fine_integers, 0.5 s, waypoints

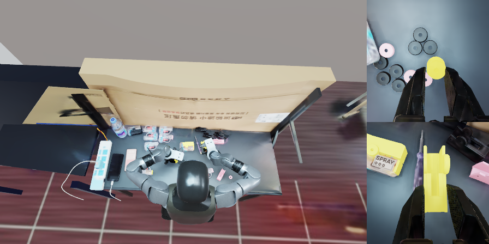R 298 -92 72, 61 25 -75, 40 -92 1, 23. L 221 90 41, -9 -36 -93, -98 22 1, 19. Camera -86 41 1152, 46 1 -89, 5 -100 1
29792,-9234,7236,-27636,-5757,-10408,2284,22144,8997,4128,17632,-22049,3279,1868

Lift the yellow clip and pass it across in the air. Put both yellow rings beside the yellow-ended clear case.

28362,-6822,7608,-26538,-7957,-9890,1200,19300,9946,3872,17770,-21912,3330,1478
